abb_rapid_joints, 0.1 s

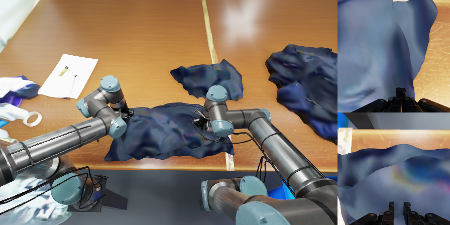R joints 95 -105 132 -117 -91 5, 322 -221 144, 0 -1 -100, 0 100 -1, 19. L joints 47 -98 128 -120 -90 -44, 371 218 138, 1 1 -100, -1 100 1, 0. Camera -100 -21 1004, 51 -1 -86, 1 -100 1
T_ROB_R: MoveAbsJ [95.2,-105.3,132.4,-116.8,-90.7,5.2], vmax, fine, tool0;
T_ROB_R: g_MoveTo 18.8;
T_ROB_L: MoveAbsJ [47.3,-97.7,127.8,-120.0,-89.7,-43.6], vmax, fine, tool0;
T_ROB_L: g_MoveTo 0.0;

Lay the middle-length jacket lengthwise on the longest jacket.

T_ROB_R: MoveAbsJ [95.2,-105.4,133.0,-117.3,-90.7,5.0], vmax, fine, tool0;
T_ROB_R: g_MoveTo 0.4;
T_ROB_L: MoveAbsJ [47.0,-97.6,128.4,-120.8,-89.8,-43.9], vmax, fine, tool0;
